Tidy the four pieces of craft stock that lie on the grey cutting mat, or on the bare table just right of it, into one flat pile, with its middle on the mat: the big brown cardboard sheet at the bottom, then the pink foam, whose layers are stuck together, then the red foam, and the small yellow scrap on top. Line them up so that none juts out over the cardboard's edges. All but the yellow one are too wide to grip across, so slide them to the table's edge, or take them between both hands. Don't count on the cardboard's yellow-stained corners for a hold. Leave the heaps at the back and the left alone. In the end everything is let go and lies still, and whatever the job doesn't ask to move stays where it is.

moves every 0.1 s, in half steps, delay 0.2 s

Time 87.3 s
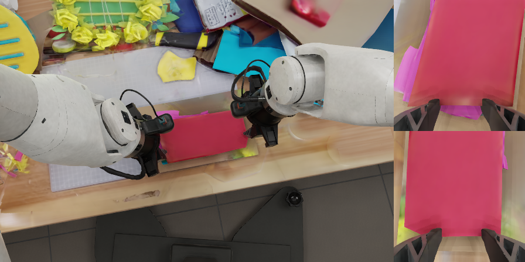C576 R524718306470595493479500598040e587602275 L477718296529595511535500406040e437581278

R481496502 L502494510
R481496502 L503494508
R482496500 L503496508
R485494499 L505496507
R484494501 L505494507
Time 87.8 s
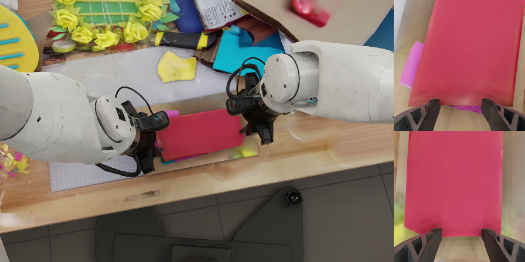C576 R522719307470595493479500598040e585603276 L475718297529595511535500406040e436581277

R482496500500500504500 L503496508
R480496499 L501496507
R482496500 L503494508
R481494502 L503494508
R481494502 L503494508
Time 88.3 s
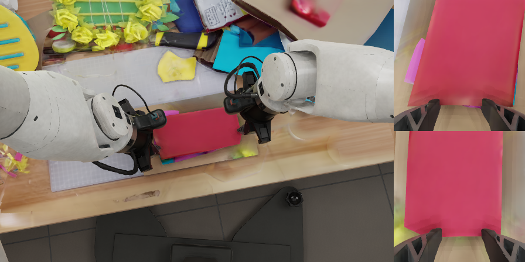C576 R520719308469595494479500598040e585603277 L474718298529595511535500406040e435581277

R482496500 L502496505
R482496500 L504496506
R485496499 L506496505
R486494498 L509496504
R487494498 L509496504
